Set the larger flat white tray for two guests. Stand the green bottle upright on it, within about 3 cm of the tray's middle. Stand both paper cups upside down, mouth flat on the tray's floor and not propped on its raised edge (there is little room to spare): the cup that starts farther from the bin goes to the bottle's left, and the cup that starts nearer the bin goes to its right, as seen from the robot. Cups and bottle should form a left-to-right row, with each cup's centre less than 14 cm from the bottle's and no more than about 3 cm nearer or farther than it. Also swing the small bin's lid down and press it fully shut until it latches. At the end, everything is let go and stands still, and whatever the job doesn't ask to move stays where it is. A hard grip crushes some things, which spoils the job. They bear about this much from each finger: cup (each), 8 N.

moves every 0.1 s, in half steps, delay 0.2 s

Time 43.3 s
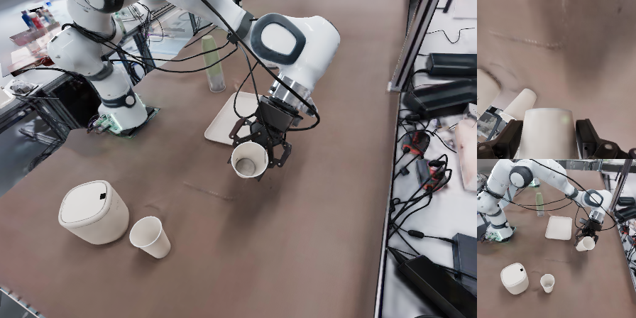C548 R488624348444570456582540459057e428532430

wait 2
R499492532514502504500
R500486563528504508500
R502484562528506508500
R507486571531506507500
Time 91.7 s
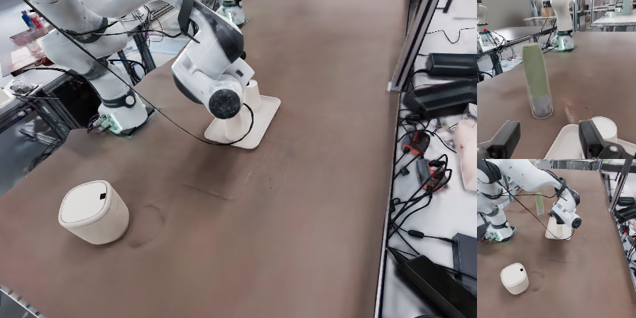C548 R475614450491538592599508506063e395512419

R466474567454504501500
R467472571450504501500
R471476557456504501500
R469472564452504500500
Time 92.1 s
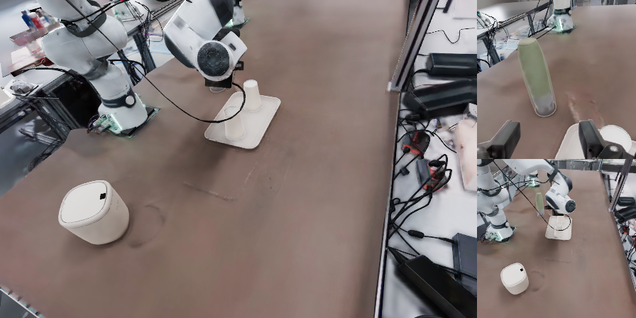C548 R472611460492554584599512502063e389501437

R469470568449506499500
R475472556458504498500
R473470561453504498500
R472466565451506496500
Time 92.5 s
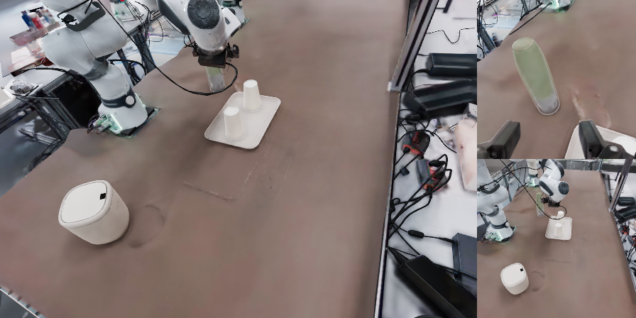C548 R468608471492569572599514497063e381496460

R479468555459504496500
R477466561456504493500
R477464568452506494500
R482466558460506493500
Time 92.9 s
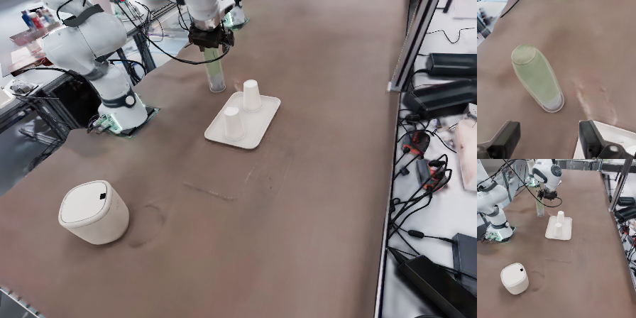C548 R465606481492582557598515491063e370497480

R480464565456506493500
R477460570453506491500
R482464558462504491500e403558572
R480464558462502491500e408558562
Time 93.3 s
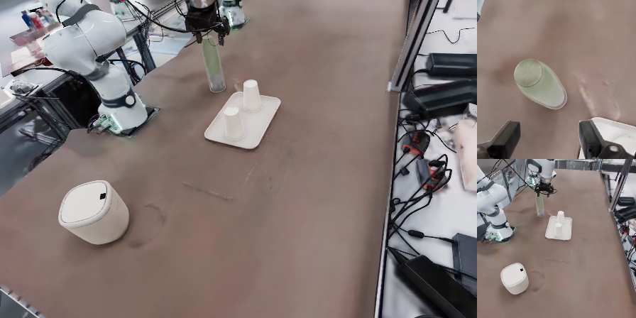C548 R462603490493591540598514484063e357503495

R482464551464502490500
R484466545466502492500
R488466537469500493500
R490472530471498494500
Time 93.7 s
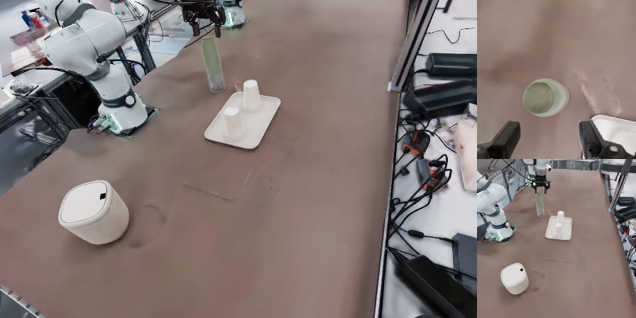C548 R459601500496597524597509478063e346510504

R492478523474498496500
R491482519476496497500
R493482517478496496500
R493480517480496496500
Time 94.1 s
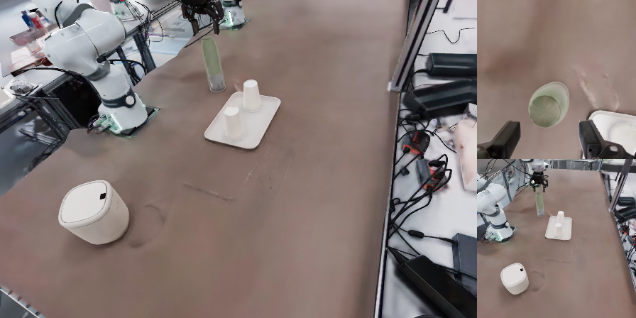C548 R458601505498599512596505474063e341515509

R493480519482496495500
R493478519480496496500
R495478516482496495500
R497474511486494496500
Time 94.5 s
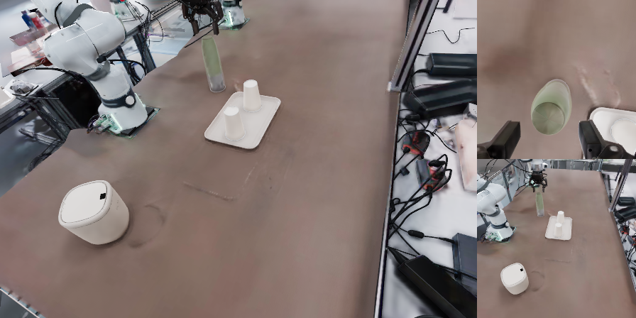C548 R457602507498600507596504473063e339517511

R498472507490494495500
R497472503493492496500
R497472503493494496500
R497472503493492496500
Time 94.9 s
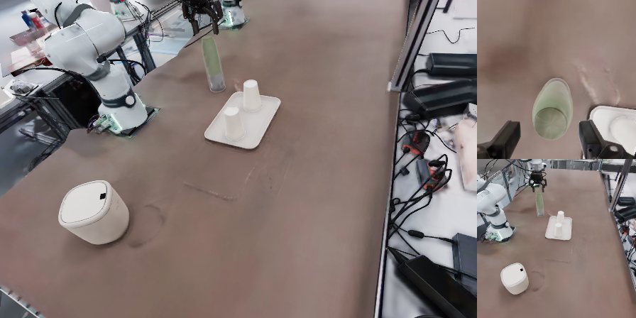C548 R457603508498600503596502472063e338519512

R497474505495494497500
R495478504
R494486502
R495494497
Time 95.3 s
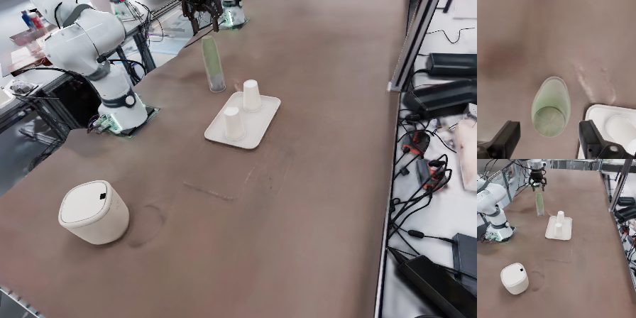C548 R457600509500600500597500474063e337520512

R497500497
R498504499
R499504498
R499504498
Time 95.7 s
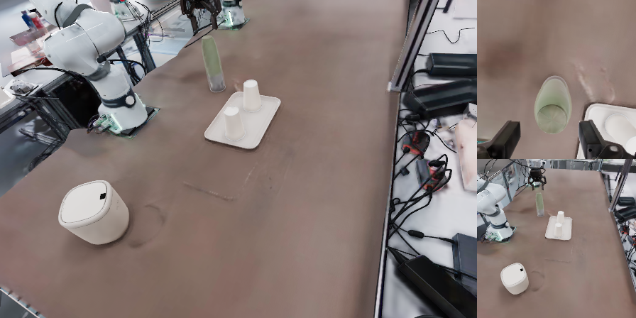C548 R456599509500600500597500475063e336520512

R502504499
R502504499
R502504499
R502504499
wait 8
R502522499
R501540498
R503540497
R504544499
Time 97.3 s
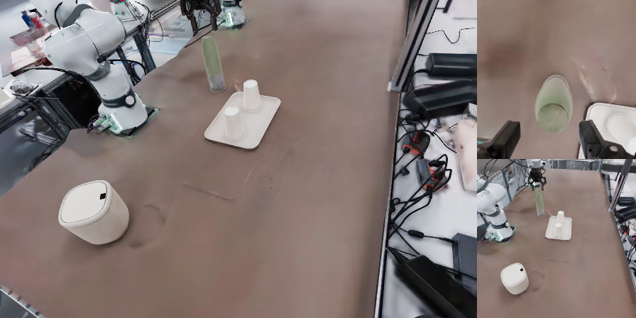C548 R456600508499600499597501474063e337520513

R507538504
R508536506
R508526506
R506522506
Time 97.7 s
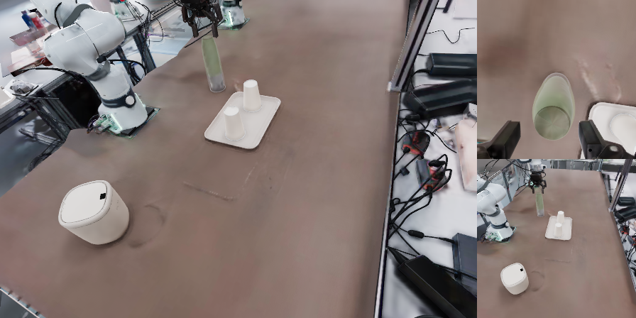C548 R456606507498600498597501474063e338520513

R506520506
R506520506
R506522506
R508524506
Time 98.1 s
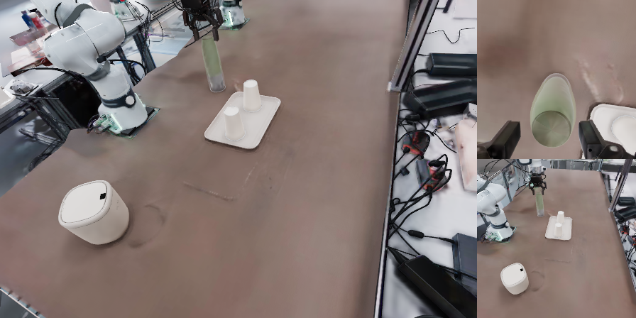C548 R456609507498600498597501474063e338520513

R508520506
R507514504
R506508506
R506504506
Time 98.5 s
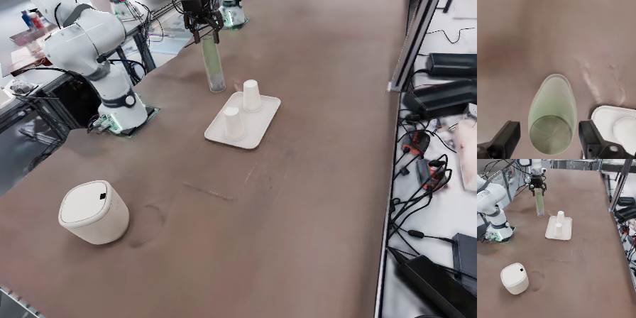C548 R456612507498600498597501474063e338520514

R506504506
R506504506
R506504505
R503502503
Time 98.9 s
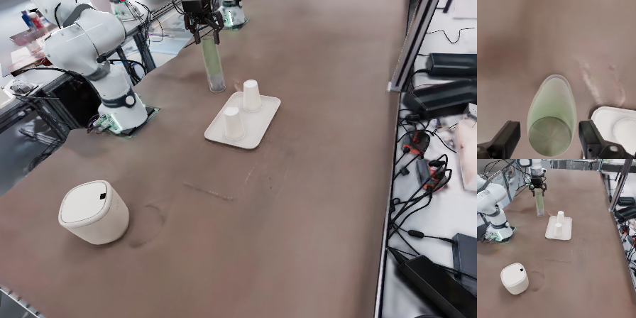C548 R456612507499600499597501475063e339520514

hold
hold
hold
hold
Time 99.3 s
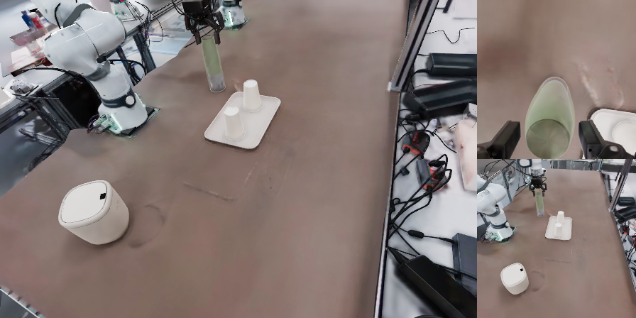C548 R457613508500600500597500475063e339520514

R498500501500500500467
R498500501500500500467
R498500501500500500468
R498500501500500500479
R498500501500500500480
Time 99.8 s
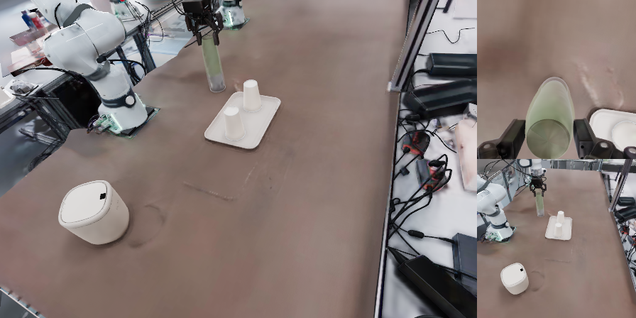C548 R457613508500600500597500475051e339520514

R498502501500500500480
R498500501500500500480
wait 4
R498454501
R498408501
R499362498
R500330494
R513330467e506474473
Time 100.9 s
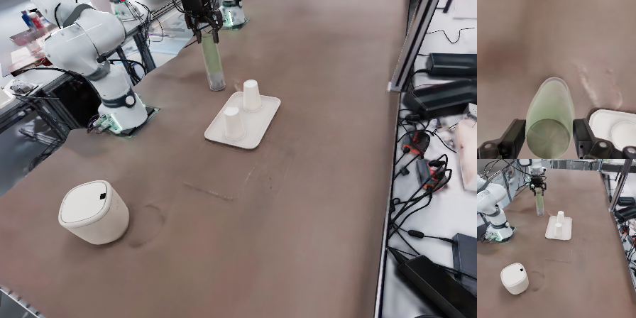C548 R457608508500600502597501475050e338520513

R522340441492502500490e521466473
R528384420492504500490
R534422412495504504490
R540448404495504506490
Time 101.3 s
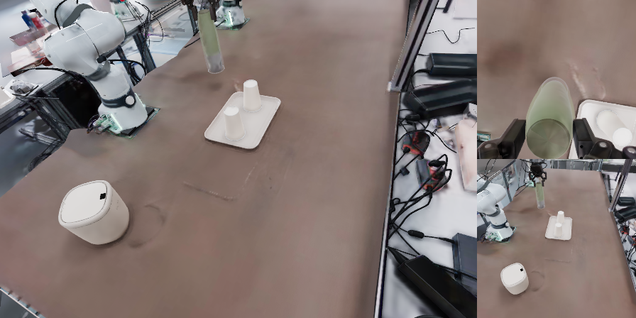C548 R460584503502600502597498477050e339516509

R529466424496502507490
R533472423495502506490
R536474420495500504490
R541474408494500502490e555464467
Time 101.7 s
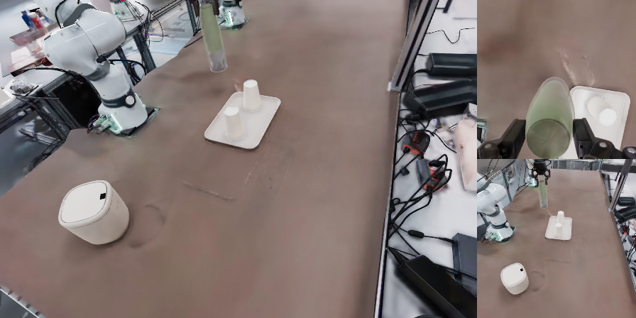C548 R464581493501600502597499475050e344512507

R535474424e545468470
R539474421
R542474418
R547474406
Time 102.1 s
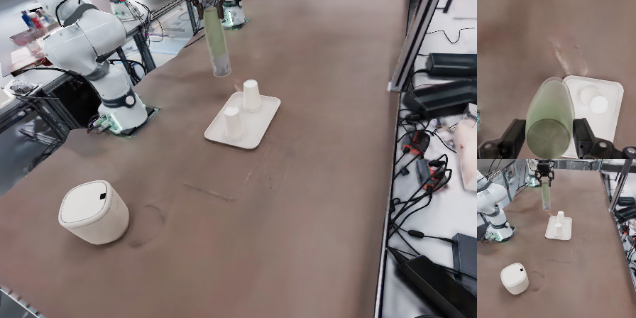C548 R469581483501600502597500474050e350509504

R539474421
R540476419
R541478414
R546478404494498502490
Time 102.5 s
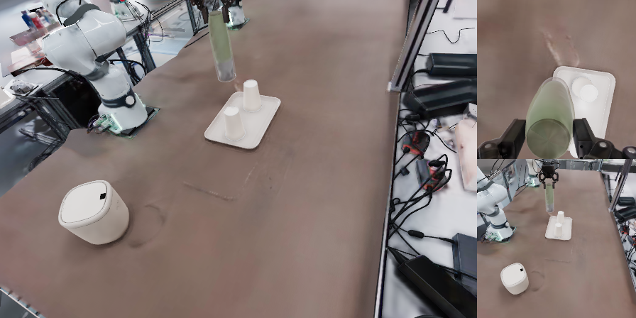C548 R474581473501600502597500474050e357505500

R539478421
R541488421
R544496420
R548504410494500502490e557474432
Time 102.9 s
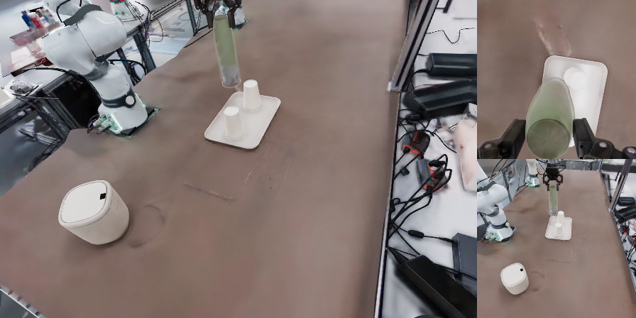C548 R479581461501600503597500475050e364501494

R539500428494500502490e545480442
R534520439
R529538451
R525550453494498502490
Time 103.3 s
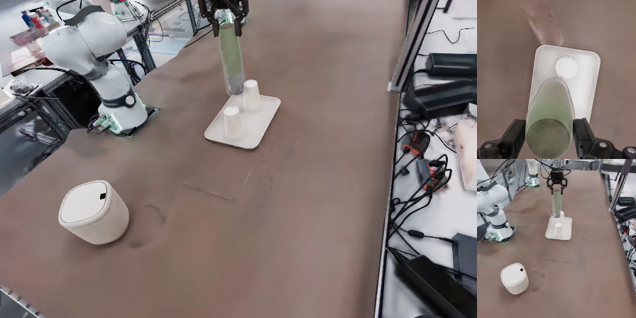C548 R483584452501600502597500474050e369499487

R517542459492500502490
R511540467492500502490
R507534475492502500490
R506530477490502501490
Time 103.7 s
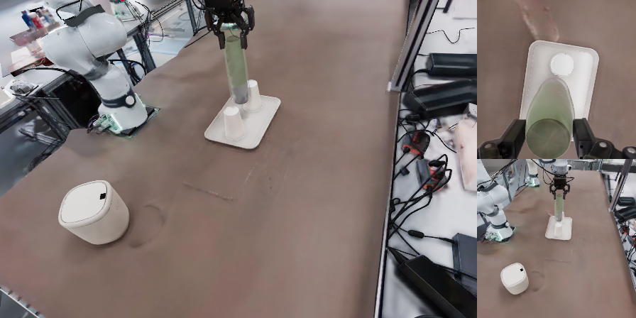C548 R486593449500600504597501475050e373497481

R504524478490502501490
R504518478490502501490
R506512477492504500490
R506510477492504500490
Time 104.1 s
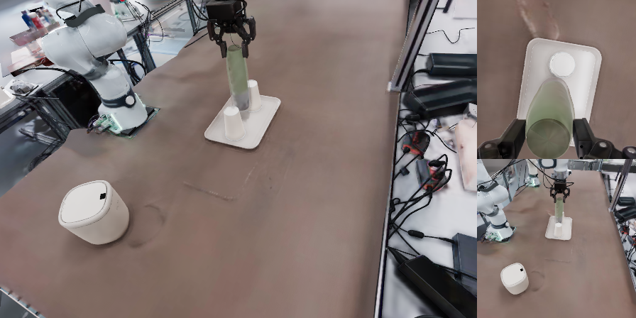C548 R486599448500600504597501476050e375497479

R506508477492504500490
R506508477492504500490
R506508477490504501490
R508502477490504501490
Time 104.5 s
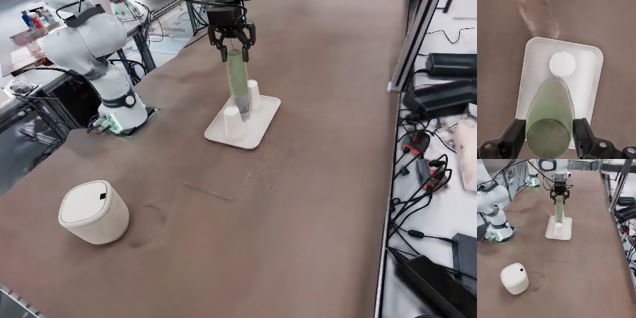C548 R486603448500600504597500476050e376496478

R508496479492502500490e507498488
R508490479492502500490e505498488
R508488479492504500490
R507486481492504500490
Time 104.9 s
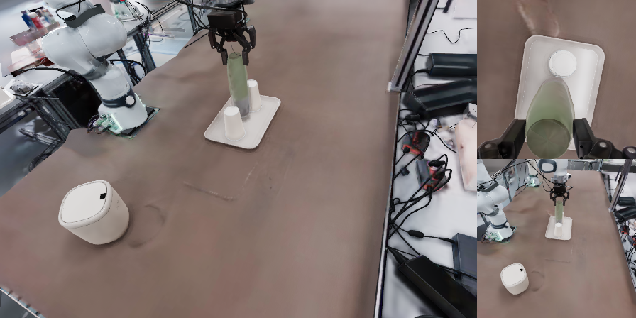C548 R486605448500600503597500476050e376496478

R507484483494504500490
R509484487
R508486491
R506490498
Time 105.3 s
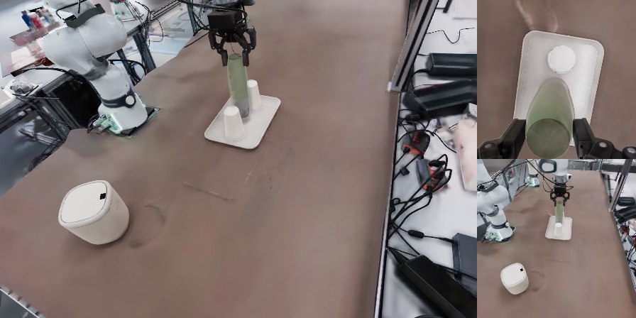C548 R486605446500600501597500475050e376496477

R501496502
R499500504
R497500503
R496500501
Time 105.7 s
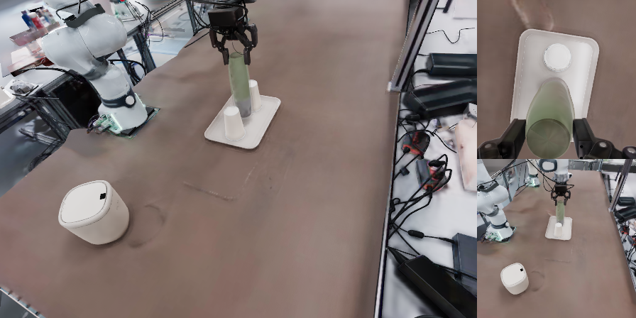C548 R487603445501600500597499475050e376496476

R496500501
hold
hold
hold
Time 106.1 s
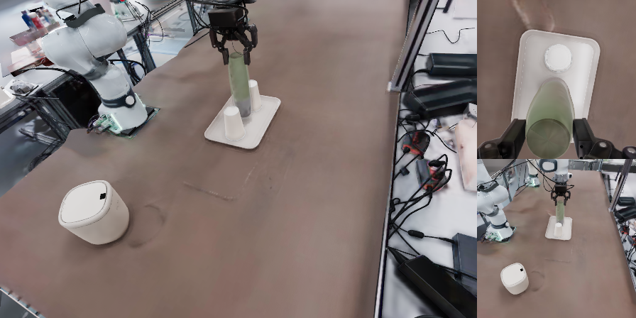C548 R487604446500600500597500475050e377496476

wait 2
R498512494
R497524490
R496526489
R498534488
R501536489
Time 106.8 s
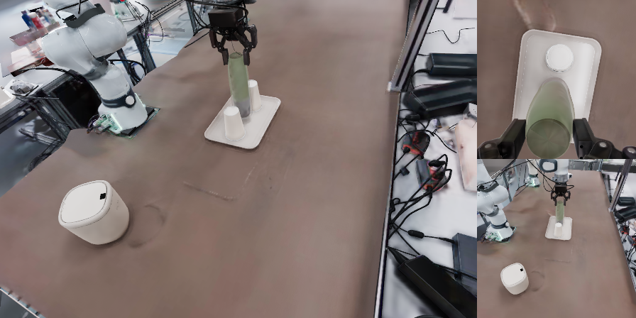C548 R487604446500600500597501475050e377496476

R503536489
R501530491
R502528493
R503526495
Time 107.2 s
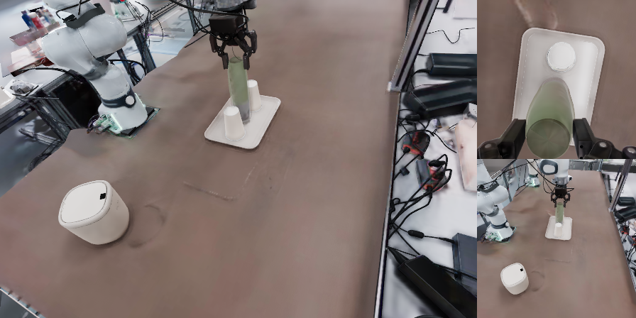C548 R486608445499600501597501475050e378496473

R503528495
R503530495
R502524493
R502520493
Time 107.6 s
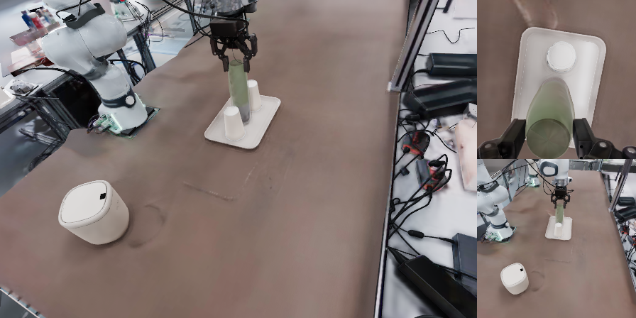C548 R486610445499600502597501475050e379496472

R503514491
R503512491
R503512491
R503512491
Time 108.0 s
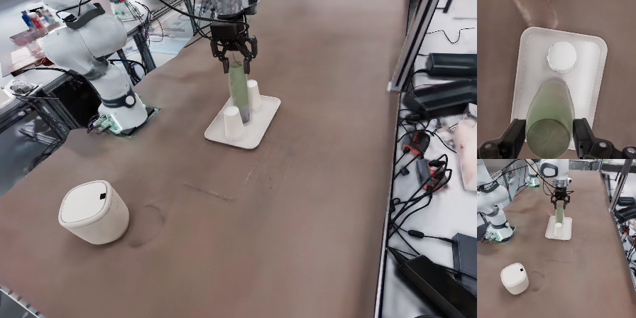C548 R486611445499600502597502475050e379496471

R502510493
R498508494
R498506494
R498506494
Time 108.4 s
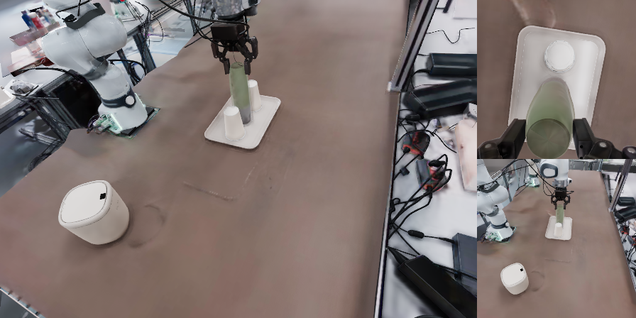C548 R487612445500600501597501475050e379496471

R498506494498500499514
R498506494498500499513
R498506494498500499513
R498506494498500501509
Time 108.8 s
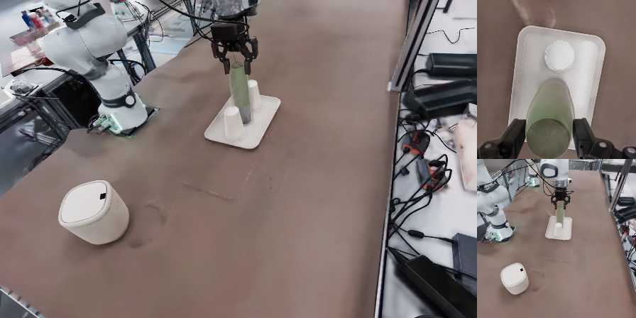C548 R487612445500600501597501475052e379496471

R495504497
hold
hold
hold
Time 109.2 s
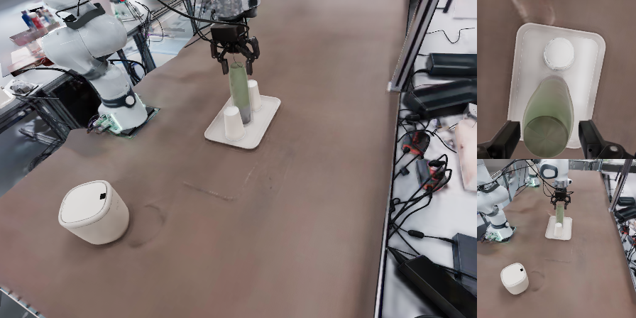C548 R487613444500600500597500475063e380496471

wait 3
R500464500
R500432500
R500398500
R498376501
R498366507
R496366514
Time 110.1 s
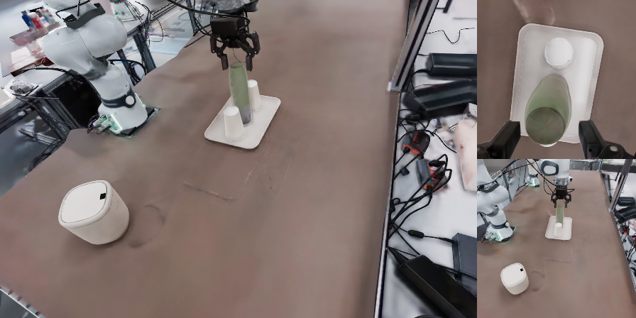C548 R487606443498600499596501474063e379496473

R495402516503496497500
R495440518505496496500
R493470519505494496500
R493486519508494498500
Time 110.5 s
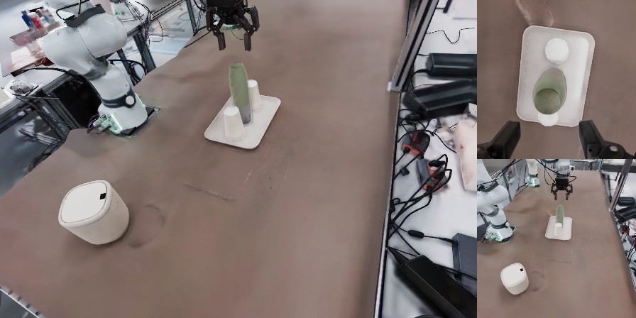C548 R487590442498600497596501473063e376496478

R493490517508496498500e486500502
R493490517508496498500
R493490512506496498500
R495494510
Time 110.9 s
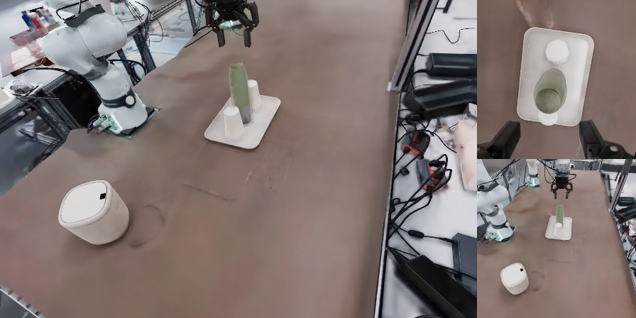C548 R487589443499600498596501474063e375496479

R495498504
hold
hold
hold
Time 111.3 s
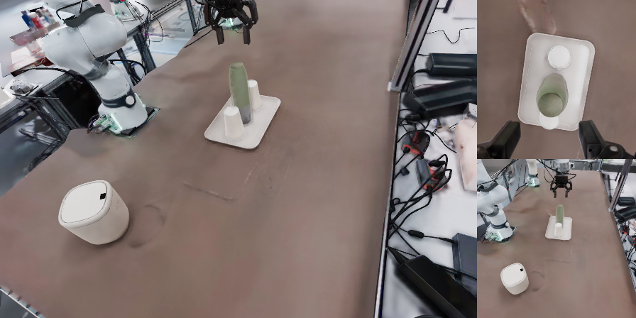C548 R487587444500600501597501475063e374496478

hold
hold
hold
hold
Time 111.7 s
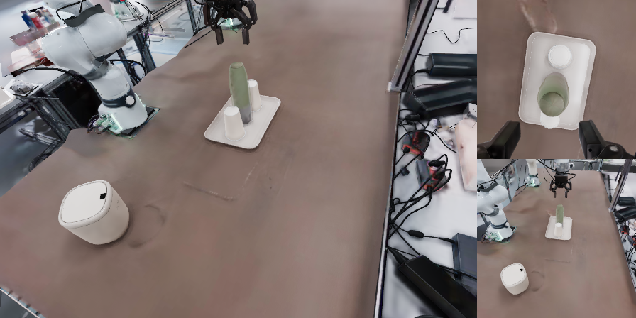C548 R486588444499600500597501475063e373496479

hold
hold
hold
hold
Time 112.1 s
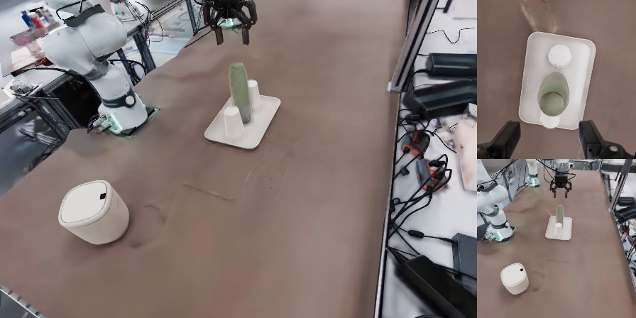C548 R486588444499600500597501475063e373496479

hold
hold
hold
hold
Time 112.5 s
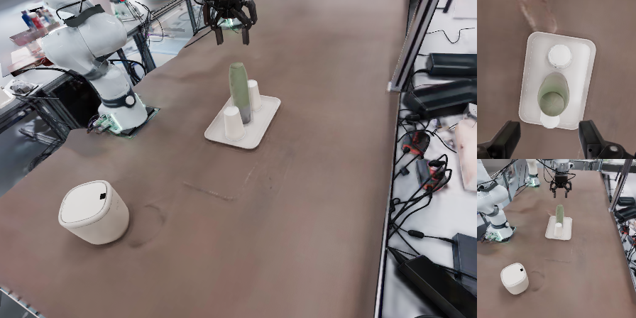C548 R486588444499600500597501475063e373496479

hold
hold
hold
hold
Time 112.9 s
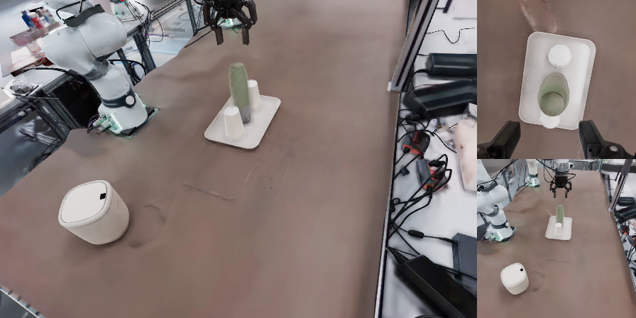C548 R486588444499600500597501475063e373496479

done
